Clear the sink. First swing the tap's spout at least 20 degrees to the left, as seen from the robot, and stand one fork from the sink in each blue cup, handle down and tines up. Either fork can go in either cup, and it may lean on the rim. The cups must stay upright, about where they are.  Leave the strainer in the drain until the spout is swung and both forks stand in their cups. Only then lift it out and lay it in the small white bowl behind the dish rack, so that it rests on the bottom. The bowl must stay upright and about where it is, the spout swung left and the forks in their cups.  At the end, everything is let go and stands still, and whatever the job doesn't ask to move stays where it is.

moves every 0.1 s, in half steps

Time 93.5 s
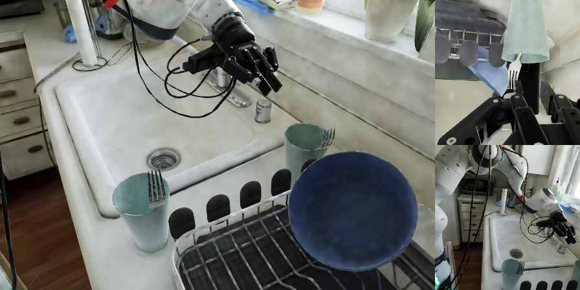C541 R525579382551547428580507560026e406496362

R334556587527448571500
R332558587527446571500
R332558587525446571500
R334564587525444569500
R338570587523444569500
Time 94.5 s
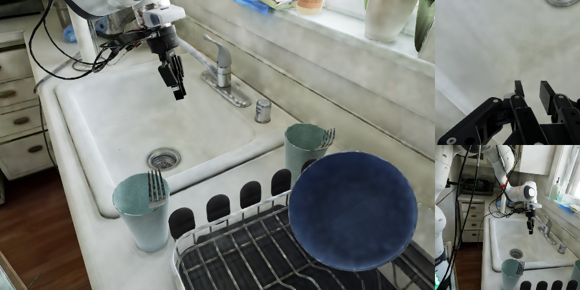C541 R475604417526593475511523597026e399483349

R412666551513464546500
R427680543512468539500
R437688540510472535500
R444692536511476533500
R450692539509478533500
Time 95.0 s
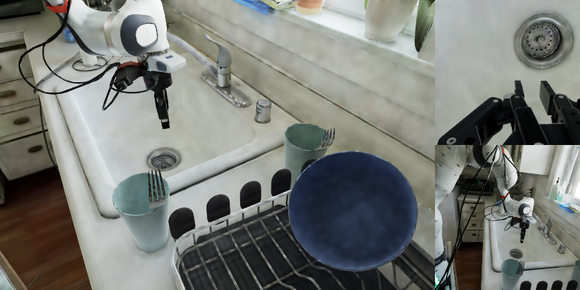C541 R460637426505599487483514598026e408495359

R458676540509480529500
R464662538507482527500
R477614530506488519500
R486570521503496512500
R493534513501500506500
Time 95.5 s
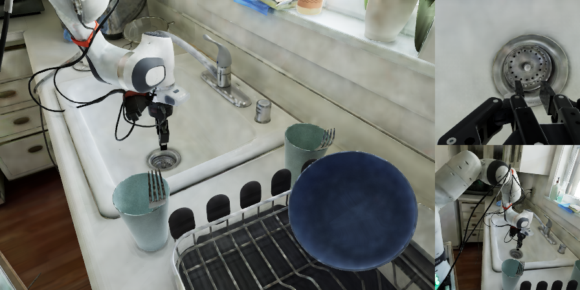C541 R455659431494599490471508596026e417509366

R493514509
R492508503
R488512499
R490512495
R492512495
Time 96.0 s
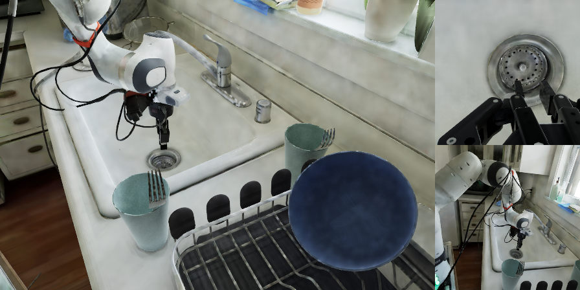C541 R454659432493599491472507596026e417510367

R494508495
R498504498
hold
hold
hold
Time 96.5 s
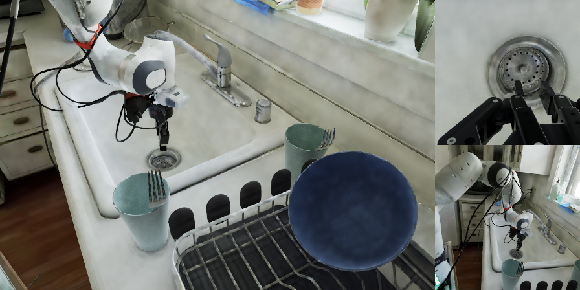C541 R454660432492599491472507596026e417511367

hold
hold
hold
R496526498
R496554498502500498500
R494576497
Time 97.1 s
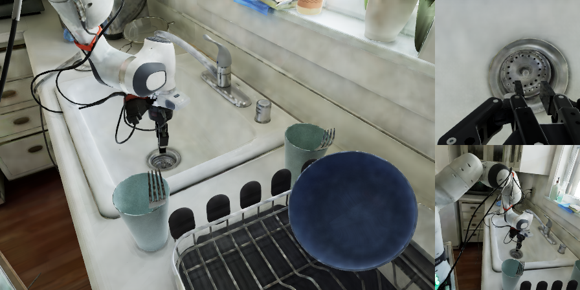C541 R453663431492599490472508596026e418513368

R498590502504500496500
R500582504505500494500
R504568504505500494500
R506554505505500494500
R508546505505500494500
